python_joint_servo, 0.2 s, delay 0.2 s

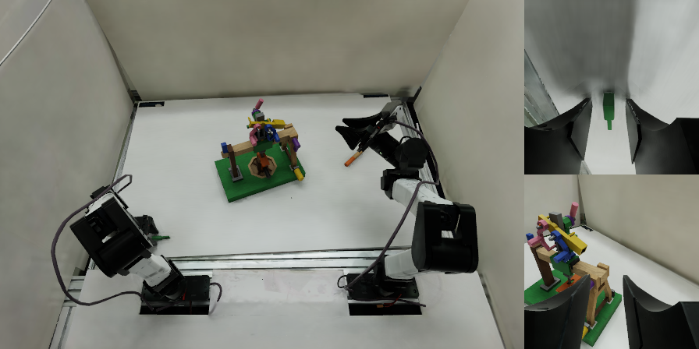R joints -5 82 38 67 -52 19, 378 -193 305, 63 74 24, 76 -65 0, 33. L joints 41 87 40 -44 0 -53, 161 409 17, -1 -1 -100, 100 7 -1, 36. Camera -191 23 964, 53 2 -85, -1 -100 -3
right.servo_j([-0.091, 1.426, 0.667, 1.162, -0.912, 0.339])
right.gripper.move(0.033)
left.servo_j([0.709, 1.510, 0.696, -0.776, -0.007, -0.918])
left.gripper.move(0.036)

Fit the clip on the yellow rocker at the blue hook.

left.servo_j([0.710, 1.504, 0.694, -0.788, -0.008, -0.916])
left.gripper.move(0.000)
